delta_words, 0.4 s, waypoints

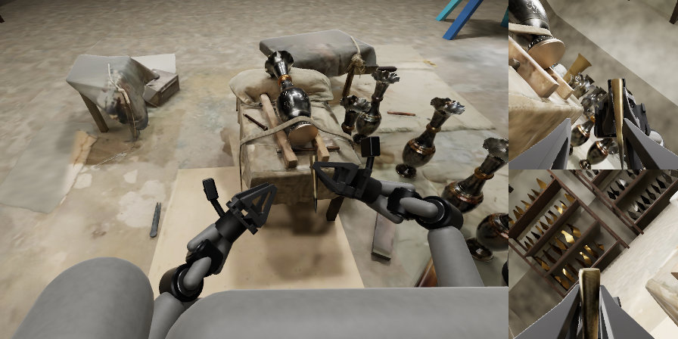R 133 383 374, -91 -33 26, -7 73 68, 16. L 30 423 347, 72 -35 60, 24 -68 -69, 42. Base. Camera 733, 0 72 69, 100 0 0

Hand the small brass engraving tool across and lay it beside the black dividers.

R left 33 up 16 away 9 tipaway 4 ccw 4 tipleft 4 close 16 L right 24 up 10 near 17 tipaway 2 tipright 5 open 1 B500500500
